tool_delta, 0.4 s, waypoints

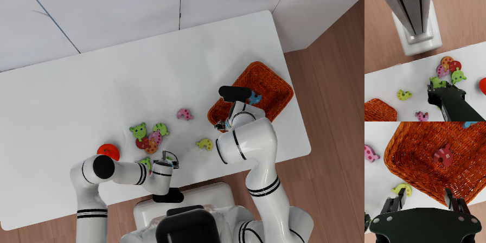R 165 1280 149, 0 100 1, 100 0 -9, 62. L -54 1371 34, 0 99 14, -100 0 4, 50. Camera 1417, 0 99 13, 100 0 0

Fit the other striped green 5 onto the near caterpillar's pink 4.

R500500500500500500501 L507506513500500499489
